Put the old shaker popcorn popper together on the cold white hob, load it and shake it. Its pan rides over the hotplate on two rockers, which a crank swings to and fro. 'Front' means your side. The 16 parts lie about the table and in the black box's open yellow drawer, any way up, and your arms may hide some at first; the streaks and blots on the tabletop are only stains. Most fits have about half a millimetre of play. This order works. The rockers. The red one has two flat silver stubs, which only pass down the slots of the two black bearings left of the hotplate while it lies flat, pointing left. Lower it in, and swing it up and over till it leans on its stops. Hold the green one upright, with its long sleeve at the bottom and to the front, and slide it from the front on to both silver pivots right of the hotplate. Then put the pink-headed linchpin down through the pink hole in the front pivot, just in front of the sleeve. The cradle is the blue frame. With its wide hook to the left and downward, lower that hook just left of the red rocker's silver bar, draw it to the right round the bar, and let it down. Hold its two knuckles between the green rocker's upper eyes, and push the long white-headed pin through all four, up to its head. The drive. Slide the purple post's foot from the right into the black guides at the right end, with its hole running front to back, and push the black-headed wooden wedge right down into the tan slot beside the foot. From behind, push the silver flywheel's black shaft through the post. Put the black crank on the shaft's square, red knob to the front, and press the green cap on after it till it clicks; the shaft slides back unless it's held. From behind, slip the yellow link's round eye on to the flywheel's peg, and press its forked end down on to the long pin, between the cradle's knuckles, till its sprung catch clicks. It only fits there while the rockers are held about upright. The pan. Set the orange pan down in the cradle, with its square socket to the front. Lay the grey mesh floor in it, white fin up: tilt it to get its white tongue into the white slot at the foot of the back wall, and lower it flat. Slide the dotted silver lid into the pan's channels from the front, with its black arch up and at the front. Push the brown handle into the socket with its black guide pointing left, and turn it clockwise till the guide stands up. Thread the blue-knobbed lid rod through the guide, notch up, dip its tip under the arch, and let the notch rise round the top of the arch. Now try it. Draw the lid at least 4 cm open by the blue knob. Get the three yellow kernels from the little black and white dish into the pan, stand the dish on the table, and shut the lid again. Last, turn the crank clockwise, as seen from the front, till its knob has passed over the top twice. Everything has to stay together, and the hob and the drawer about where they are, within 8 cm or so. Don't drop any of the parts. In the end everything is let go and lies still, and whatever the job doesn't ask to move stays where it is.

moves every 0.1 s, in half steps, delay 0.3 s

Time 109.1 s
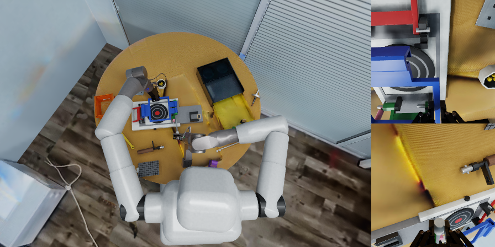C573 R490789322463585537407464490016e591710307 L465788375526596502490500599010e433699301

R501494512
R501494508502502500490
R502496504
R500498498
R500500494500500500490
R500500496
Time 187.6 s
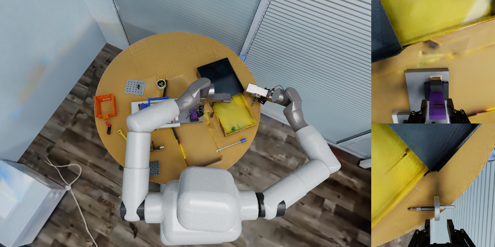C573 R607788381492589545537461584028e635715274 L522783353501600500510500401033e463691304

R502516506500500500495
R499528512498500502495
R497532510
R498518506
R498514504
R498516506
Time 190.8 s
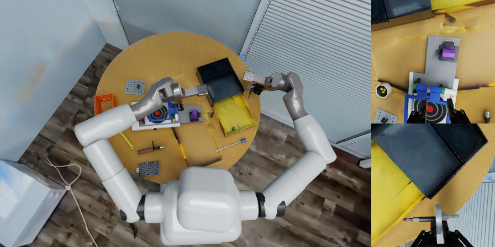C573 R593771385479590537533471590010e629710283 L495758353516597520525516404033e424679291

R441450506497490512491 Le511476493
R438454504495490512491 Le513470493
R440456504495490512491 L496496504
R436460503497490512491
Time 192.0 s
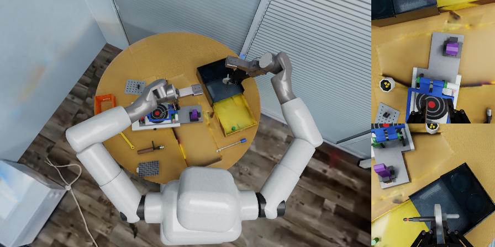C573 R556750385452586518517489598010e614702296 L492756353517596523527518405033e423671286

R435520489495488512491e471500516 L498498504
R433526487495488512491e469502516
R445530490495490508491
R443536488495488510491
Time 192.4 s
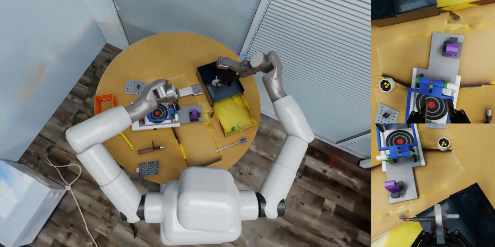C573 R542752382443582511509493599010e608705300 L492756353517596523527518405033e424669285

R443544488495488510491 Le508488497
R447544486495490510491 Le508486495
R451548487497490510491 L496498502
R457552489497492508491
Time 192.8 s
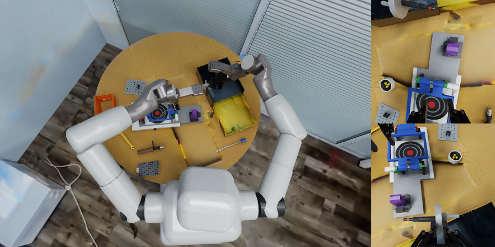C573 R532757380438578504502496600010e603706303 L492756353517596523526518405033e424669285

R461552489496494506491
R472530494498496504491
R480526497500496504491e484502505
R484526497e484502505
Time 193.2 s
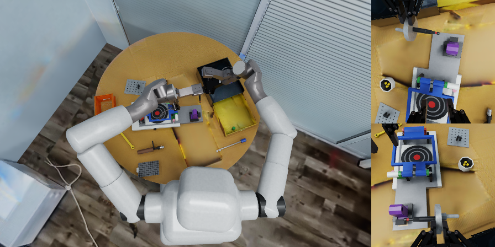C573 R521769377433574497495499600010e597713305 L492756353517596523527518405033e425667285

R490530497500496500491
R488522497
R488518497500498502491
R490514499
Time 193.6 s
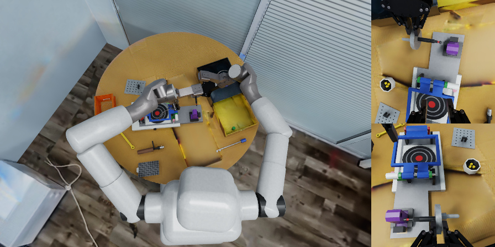C573 R518774376432573495493500600010e593715306 L492756353517596523527518405033e425667284

R492512499500498502491
R492512499
R492512499
R492510499500498502491
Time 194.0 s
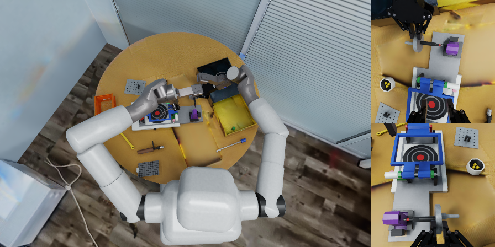C573 R515779376431572494491500600010e591717306 L492756353517596523527518405033e425667284

R496504500
Re498490502
Re500490502
hold
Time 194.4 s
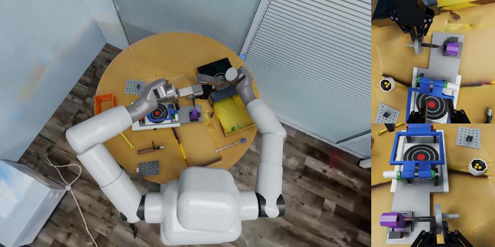C573 R514781375430571493490500599010e589718306 L492756353517596523527518405033e425667284

R498496502
R498496502
R498496502
R498496502
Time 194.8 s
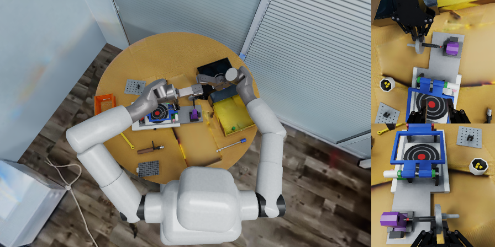C573 R514781375430571492489500599010e589718306 L492756353517596523527518405033e425667284

R498496502
R498496502
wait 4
R502500494502502500491
R503500488502504498491
R507500486
R505500488
R505502488
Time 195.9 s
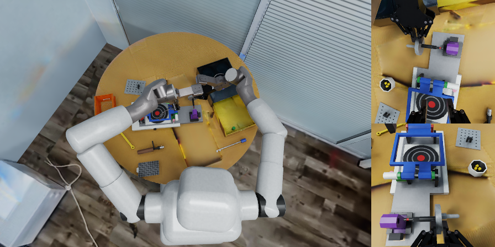C573 R514781375430571494490499600010e590717306 L492756353517596523527518405033e425667284

R505502488
R505502486
R505502484
R505502482
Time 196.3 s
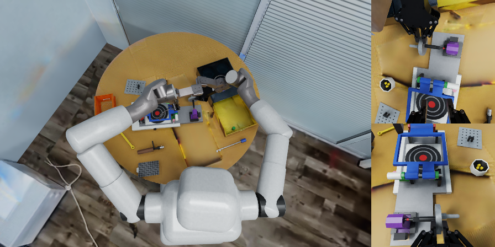C573 R514780372430571494491499600010e595717305 L492756353517596523527518405033e425667284

R505502484
R505502484e516486495
R505502484e516486495
R505502484
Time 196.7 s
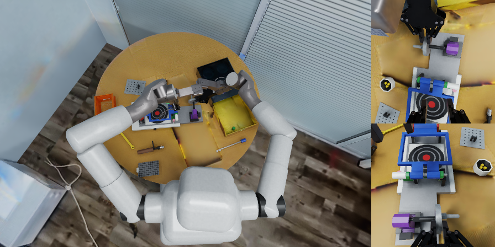C573 R515780369430571494491499600010e598716304 L492756353517596523527518405033e425667284

R503502484
R503502486
R503502488
R503502486
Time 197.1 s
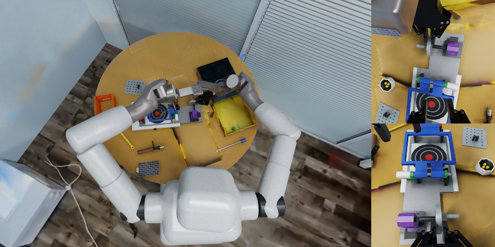C573 R515780367430572495491499600010e601714303 L492756353517596523527518405033e425667284

R503502490
R502502494
R500502496
R500502496
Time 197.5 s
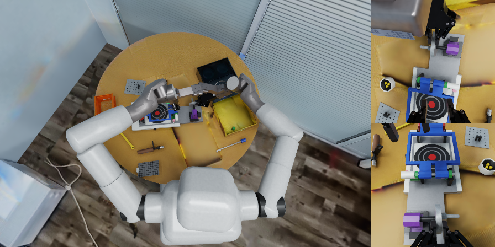C573 R515781365430572495491499600010e604714302 L492756353517596523527518405033e425667284

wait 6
R503500490
R503500482
R501498486
R501498488
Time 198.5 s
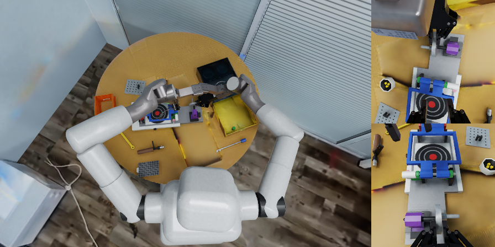C573 R515781364430572494491499600010e604714301 L492756353517596523527518405033e425667284

R501498488
R503500488
R503500488
R501498488
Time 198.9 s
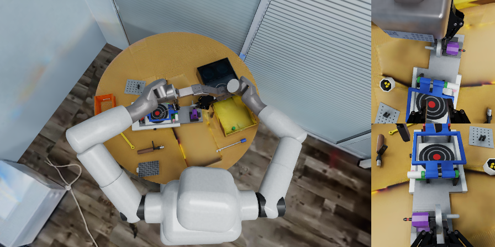C573 R516781361431572494491499600010e607714300 L492756353517596523527518405033e425667284

R500498494
hold
hold
hold
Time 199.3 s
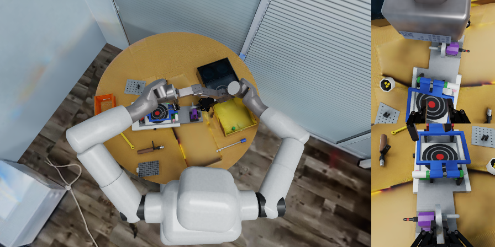C573 R516781358431572494491500600010e609714299 L492756353517596523527518405033e425667284

L472506494502490496500
L445514486505482492500
L431518479505478490500
L431520477505478490500
L431522479505476490500
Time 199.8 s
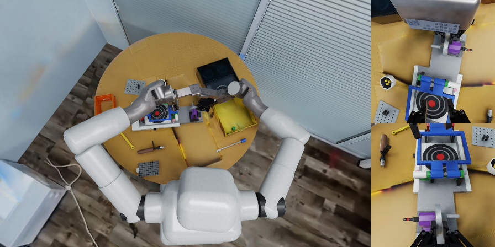C573 R516781358431572494491499600010e609714299 L489757353518595525531519407033e421668283

L431524477505476490500
L433524477505478490500
L433526477505478490500
L433526479505478490500
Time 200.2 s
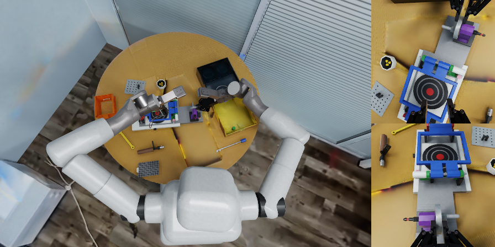C573 R516781358431572494491499600010e609714299 L475760350519592533548520414033e407675274

L459518485502486494500
L461516487504486494500e467546462
L447520484507482492500e460560445
L433530477505476490500
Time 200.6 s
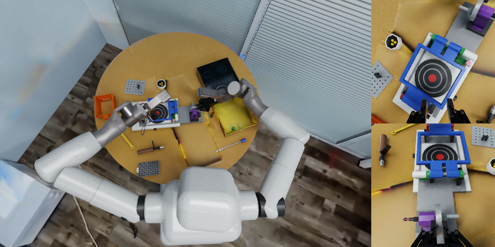C573 R516781358431572494491499600010e609714299 L463765346520590539560520423033e397682264

L461518485503486492500
L461520485503486492500
L447524486505482492500
L433532481505478490500
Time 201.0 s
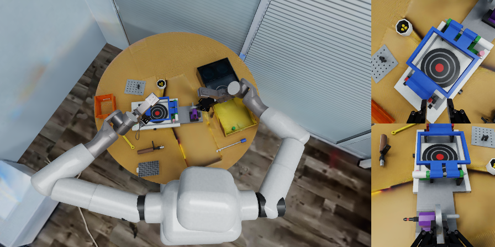C573 R516781358431572494491499600010e609714299 L452768344518587545570520432033e390692254

L459522485502486494500e489542455
L459524485500484494500
L449526484505482492500
L433532481505478490500
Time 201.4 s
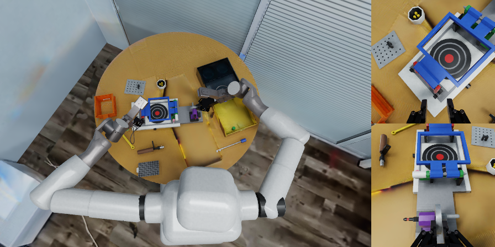C573 R516781358431572494491499600010e609714299 L441773341517585550579518442033e386700242

L461524483503486492500
L459524485502486494500
L447528486505482492500
L433536479505476490500
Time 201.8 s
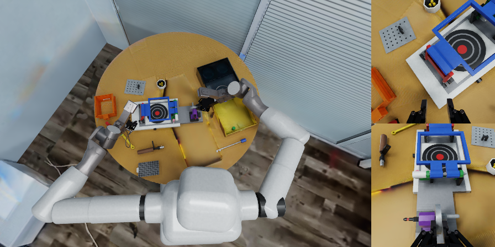C573 R516781358431572494491499600010e609714299 L431777338515582555587515453033e385708231

L455526485502484494500e504502468
L457526485500486494500e504494474
L445532486502482494500
L429540481505476492500
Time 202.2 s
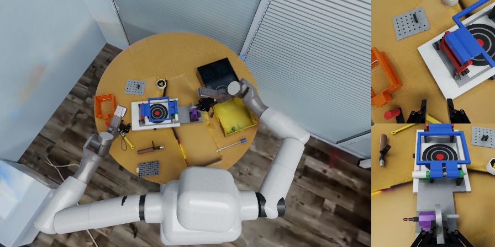C573 R516781358431572494491499600010e609714299 L422782336513579560593512464033e386712222

L455528485502486496500
L455528485500486496500
L447532486505482492500
L435540479505478492500
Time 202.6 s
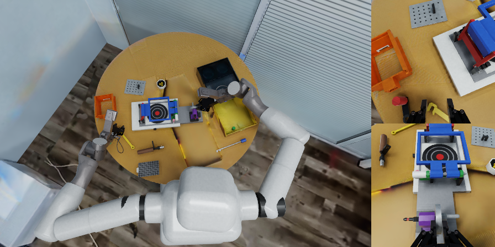C573 R516781358431572494491499600010e609714299 L413787334510577563596509475033e387713217

L455530483500486494500e501484492
L465524487500488496500e498480502
L467522490500490498500
L467524488500490498500
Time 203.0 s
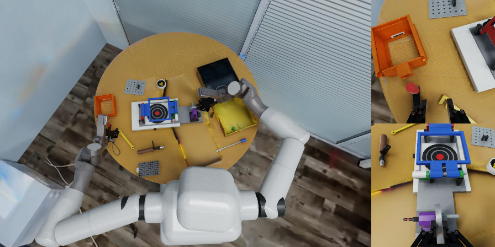C573 R516781358431572494491499600010e609714299 L402793331505574567599504487033e389713212

L473520490502492496500
L479516490500494496500
L480514493500494498500e498488506
L484512495e497486508
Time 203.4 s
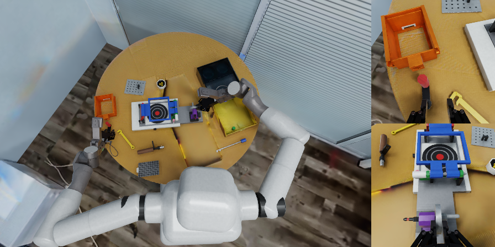C573 R516781358431572494491499600010e609714299 L396796329502573568600502494033e388711212

L484512493500496500500
L484510495
L484510495500496498500
L490508495
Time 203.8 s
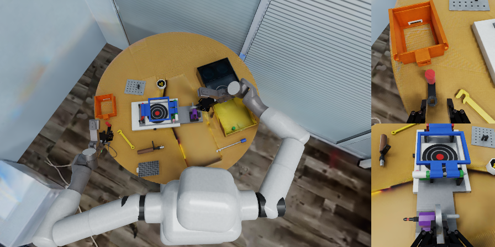C573 R516781358431572494491499600010e609714299 L393798328501572569600501498033e388710212

L496504498
hold
hold
L498502498
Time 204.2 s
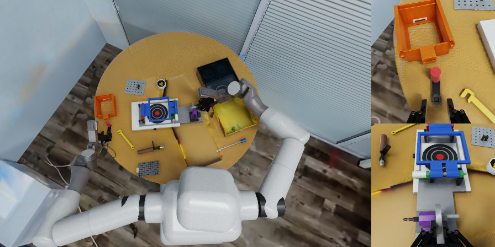C573 R516781358431572494491499600010e609714299 L391800328501572569600500500033e388710212

L498502498
Le498492506
Le498492506
hold
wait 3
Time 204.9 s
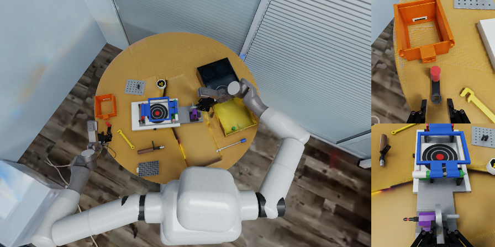C573 R516781358431572494491499600010e609714299 L391800328501572569600499500033e388709213

L499514512
L501524520
L501522514
L501518510498502500495
L501518512500500500495
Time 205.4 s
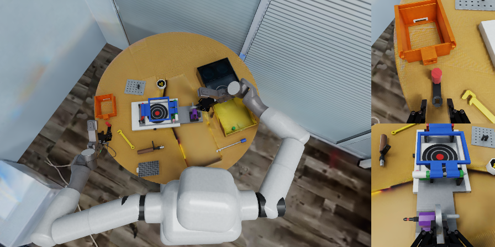C573 R516781358431572494491499600010e609714299 L391801329500572569600499500033e387709215

L501518512
L502512506
L500512504
L500512506
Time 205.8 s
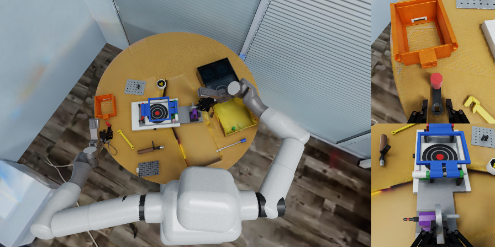C573 R516781358431572494491499600010e609714299 L391804332501572570600499500029e386708221

L500512504
L500512504498502502492
L500512504498500500492
L500508502500500500474
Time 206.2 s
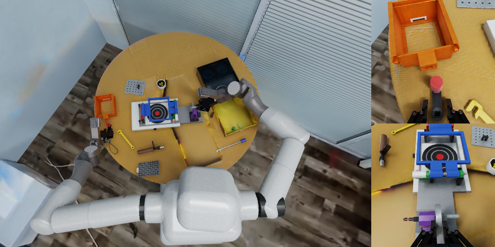C573 R516781358431572494491499600010e609714299 L391806334501572570600499500029e386708224

L500504500500500500478
L500504498498500500482
L500504496498500500482
L500504496500500500482
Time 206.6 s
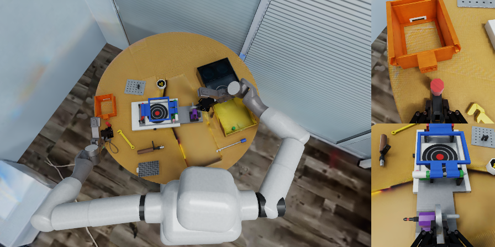C573 R516781358431572494491499600010e609714299 L391807335501572570600499500019e385708226

L500504496
L500504496
L500504496
L500504496
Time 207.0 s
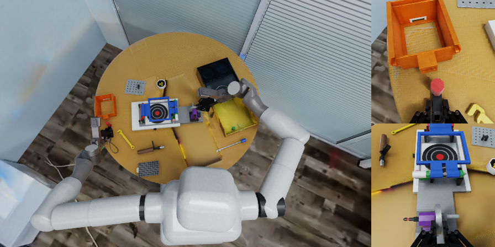C573 R516781358431572494491499600010e609714299 L391807335501572570600499500018e385708226

L500504496
L500504496
L500504496
L500504496
L500504496
L500504496
L500504496
L500504496
L500504496
L504484496498504502490
L508464499498506504490
L519442509502512506490
L531428520505518508490
L541430521505524512490
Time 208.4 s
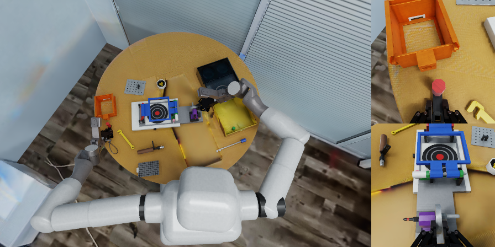C573 R516781358431572494491499600010e609714299 L391807334501573569600500498018e386708225

L547434521507530515490
L553440520507534515490
L553446518505534516490
L555452516505532516490
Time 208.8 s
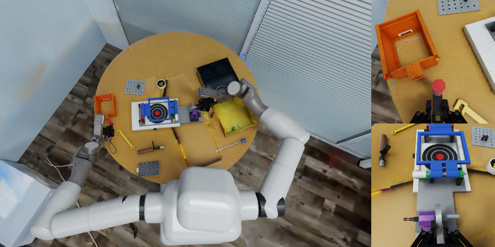C573 R516781358431572494491499600010e609714299 L397796335505574568598509483018e387709219

L557456516505534514490
L561460514505534514490e497488512
L559462514507534517490e497488514
L564470508505536516490
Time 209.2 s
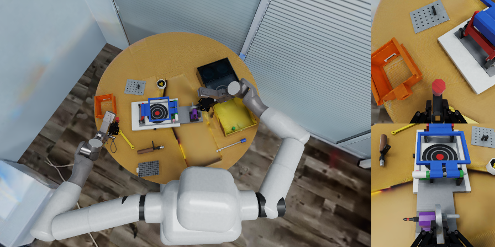C573 R516781358431572494491499600010e609714299 L406789337511573567591520464018e387709218

L564470506505536514490
L564470506505534512490
L566472507507534513490
L566474507507536513490
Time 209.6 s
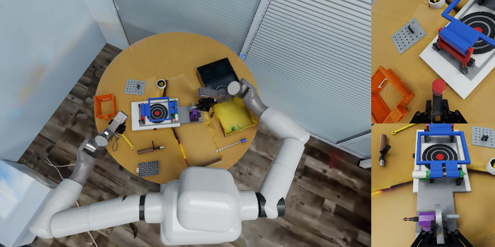C573 R516781358431572494491499600010e609714299 L419783338520574564574532441018e386707221

L568476505507536513490
L568476505509536513490
L570478501509536513490
L570480501509536513490
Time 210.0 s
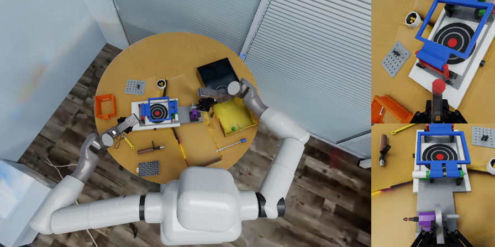C573 R516781358431572494491499600010e609714299 L431779338527575561554540426018e386707224

L572480499511536513490
L572482499511536513490
L572484497511536511490
L574484499513534511490
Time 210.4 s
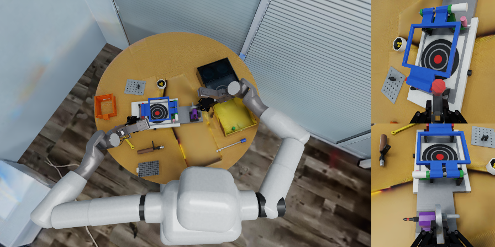C573 R516781358431572494491499600010e609714299 L444776338535575557530549418018e385707229

L574486497515534511490
L579490496515536511490
L579494494515534511490
L581496492517532511490
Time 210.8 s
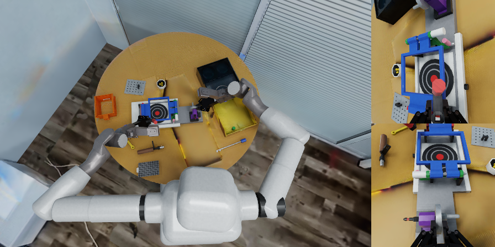C573 R516781358431572494491499600010e609714299 L457775338541574554505557418018e385707235

L581498492519532509490
L583500490519532509490e507520541
L581502492521530510490e509524543
L555500492512518503490
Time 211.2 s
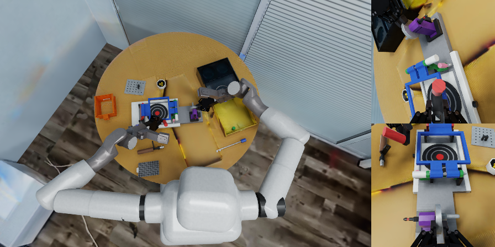C573 R516781358431572494491499600010e609714299 L472774337546571553482566427018e386708243

L555502494514516503490
L566500499524520506490
L557502492514518503490
L555506494516514503490
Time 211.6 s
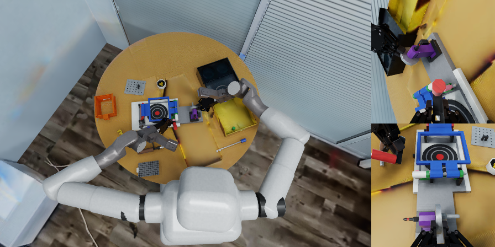C573 R516781358431572494491499600010e609714299 L483775335551568552468571438018e387711250

L564506502526516506490
L557510494516514505490
L554512496518510505490
L564512506528508506490
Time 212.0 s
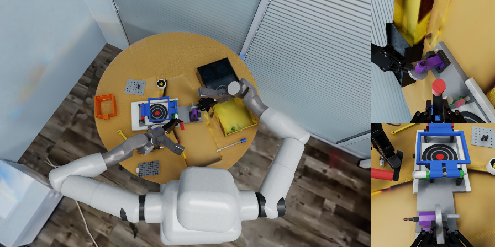C573 R516781358431572494491499600010e609714299 L493775336554562557459578453018e390713257

L554514496518508503485e526538536
L548520497518506503485e528542532
L548520507524502502485
L550524502520502501490
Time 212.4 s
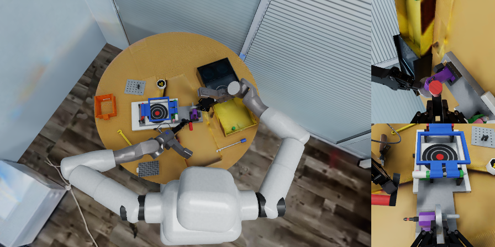C573 R516781358431572494491499600010e609714299 L506778337556555563451583471016e396719268

L538526501514500503490
L530522502512500503490
L524518502510500501490
L518514501510500501490
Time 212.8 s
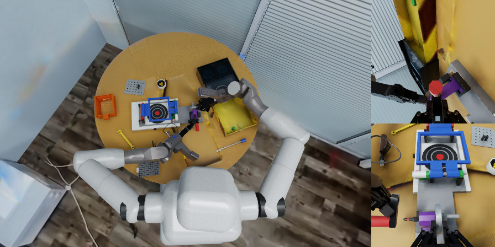C573 R516781358431572494491499600010e609714299 L515782338555546570449585484016e402726275

L514512503508500501490
L514510503506500500490
L514508503506498500490
L514508503506498500490
